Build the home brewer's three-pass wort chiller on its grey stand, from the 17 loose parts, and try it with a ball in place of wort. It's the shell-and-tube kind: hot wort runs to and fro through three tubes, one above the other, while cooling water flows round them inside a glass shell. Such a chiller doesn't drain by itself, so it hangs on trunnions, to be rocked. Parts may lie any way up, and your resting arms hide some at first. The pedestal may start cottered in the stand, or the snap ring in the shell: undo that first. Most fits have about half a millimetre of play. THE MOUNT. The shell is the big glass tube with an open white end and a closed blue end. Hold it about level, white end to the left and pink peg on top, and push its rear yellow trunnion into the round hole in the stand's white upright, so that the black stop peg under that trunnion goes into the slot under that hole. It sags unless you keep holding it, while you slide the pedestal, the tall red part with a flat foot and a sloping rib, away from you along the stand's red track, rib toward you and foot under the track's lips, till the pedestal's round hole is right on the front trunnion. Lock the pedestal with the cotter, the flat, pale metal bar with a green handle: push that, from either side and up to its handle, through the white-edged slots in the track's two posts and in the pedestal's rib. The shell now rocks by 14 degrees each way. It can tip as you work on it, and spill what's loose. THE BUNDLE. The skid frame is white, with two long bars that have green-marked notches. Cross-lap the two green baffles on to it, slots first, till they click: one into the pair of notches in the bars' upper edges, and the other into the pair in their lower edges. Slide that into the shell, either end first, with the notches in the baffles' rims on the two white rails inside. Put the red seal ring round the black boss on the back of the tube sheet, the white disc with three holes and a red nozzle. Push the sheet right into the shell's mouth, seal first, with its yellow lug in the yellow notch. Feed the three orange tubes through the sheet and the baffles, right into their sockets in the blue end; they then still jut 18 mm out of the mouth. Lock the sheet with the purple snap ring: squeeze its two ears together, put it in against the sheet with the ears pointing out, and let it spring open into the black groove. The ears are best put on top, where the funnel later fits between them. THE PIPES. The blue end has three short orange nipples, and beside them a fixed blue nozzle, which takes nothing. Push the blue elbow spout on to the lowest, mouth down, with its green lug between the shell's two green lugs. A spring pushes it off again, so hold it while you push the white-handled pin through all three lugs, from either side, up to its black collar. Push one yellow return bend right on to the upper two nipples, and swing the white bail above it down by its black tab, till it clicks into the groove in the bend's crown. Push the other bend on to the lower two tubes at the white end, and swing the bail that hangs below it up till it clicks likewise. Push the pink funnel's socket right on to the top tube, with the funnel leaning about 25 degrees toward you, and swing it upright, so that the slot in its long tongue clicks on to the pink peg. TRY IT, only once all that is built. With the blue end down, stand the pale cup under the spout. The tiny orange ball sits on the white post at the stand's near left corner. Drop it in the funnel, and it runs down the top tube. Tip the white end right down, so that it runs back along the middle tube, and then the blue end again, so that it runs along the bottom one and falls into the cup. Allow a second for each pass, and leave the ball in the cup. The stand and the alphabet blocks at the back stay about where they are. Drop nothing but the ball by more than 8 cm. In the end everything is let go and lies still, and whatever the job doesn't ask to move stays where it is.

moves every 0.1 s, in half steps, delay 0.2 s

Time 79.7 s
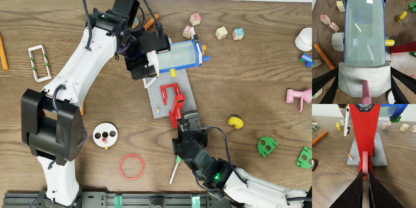C572 R523695303478552583597499526010 L502681338548588506521495402094

R510504520504504495490
R509502522504506497490
R510504520503508499490
R505502518503508499490
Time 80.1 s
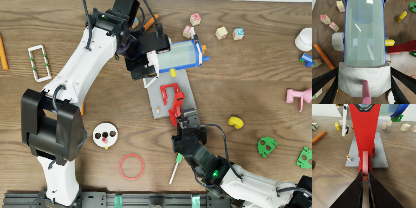C572 R523696304478552582596499527010 L502681338548588506521495402094

R497500516504504500490
R499496515504504500490
R502492514504506500490
R505492513504506497490
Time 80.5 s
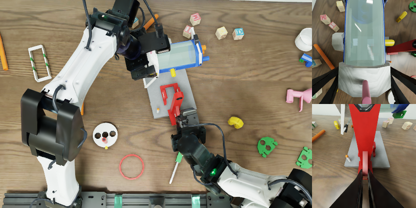C572 R523698305477552582596500527010 L502681338548588506521495402094

R505492513504506497490
R505492513504506497490
R507492514504506497490
R505492513504506497490
R503492512503506499490
R502492510504504500490
R503492508
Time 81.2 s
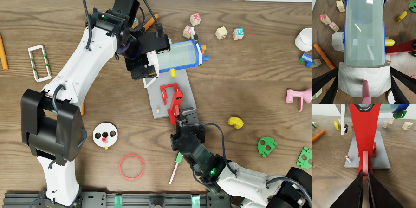C572 R523698305478552582597500526010 L502681338548588506521495402094

R502492505
R500492504
R498494504
R496494503
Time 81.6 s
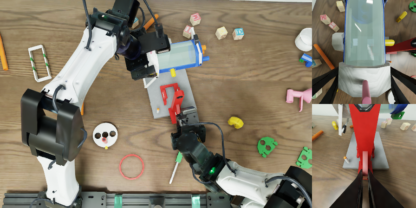C572 R523698306480552583597499525010 L502681338548588506521495402094

hold
hold
hold
R506512496499500497490
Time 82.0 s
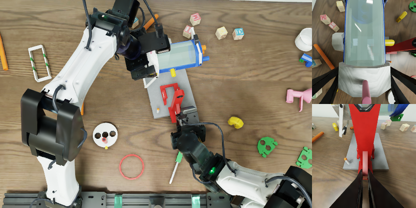C572 R523697306479551583597499525010 L502681338548588506521495402094

R515526492497500496490
R507518503497500496490
R499510511499500497490
R496504509
R491498505
